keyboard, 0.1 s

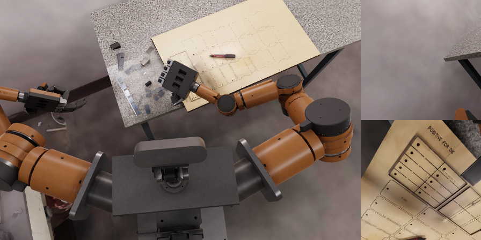R -52 1196 563, 9 97 23, 41 17 -90, 19, tips -96 -79 144, -91 -106 142, -59 -112 138, -37 -90 44, -19 -109 35. L -588 1170 548, -10 35 93, 100 1 10, 151, tips -94 46 167, -183 208 115, -159 231 111, -37 91 43, -19 109 34. Camera 1264, -1 95 31, 100 1 0

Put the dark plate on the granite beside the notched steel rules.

R> a5 f3 s4 x1
